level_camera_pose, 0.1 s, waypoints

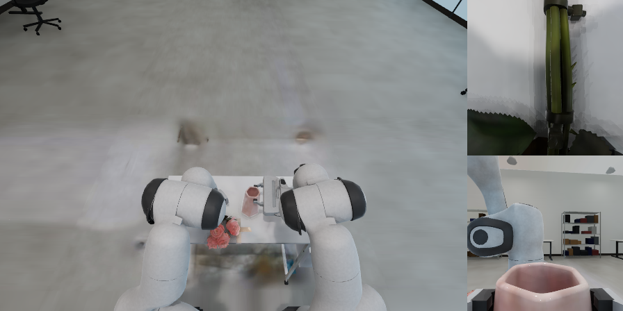R 124 953 563, -100 -1 8, 8 -1 100, 65. L -94 1121 535, 0 100 0, 80 0 60, 49. Camera 1134, 2 77 64, 100 -2 0
R531738391400499508508499600065 L477780384500600500580500560049

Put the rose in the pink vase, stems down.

R531738391400500508508500600055 L476780383500600500580500560039
